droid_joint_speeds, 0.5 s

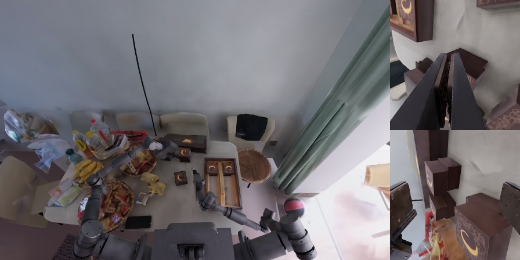R joints 127 -104 -129 -98 -22 76 149, 466 -10 129, 87 17 -47, -47 -3 -88, 78. L joints 26 72 -45 -71 -86 62 121, 613 118 172, 12 -57 -82, -17 80 -58, 1. Camera -129 -16 1303, 66 0 -75, -2 -100 -1

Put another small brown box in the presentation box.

[-0.10, -0.07, -0.39, 0.16, -0.38, -0.38, 0.33, 0.00, 0.00, 0.00, 0.00, 0.00, 0.00, 0.00, 0.00, 0.97]
